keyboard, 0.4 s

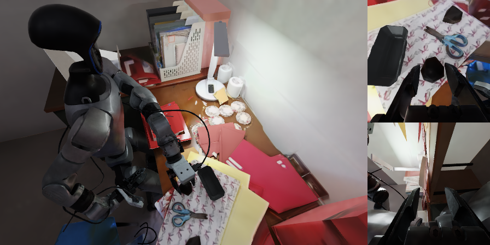R -164 640 224, 67 8 74, -9 100 -3, 47. L 7 559 147, 34 73 -60, -87 -1 -50, 45. Camera 647, 0 80 60, 100 0 0

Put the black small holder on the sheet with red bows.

R> x1 L> a1 x45
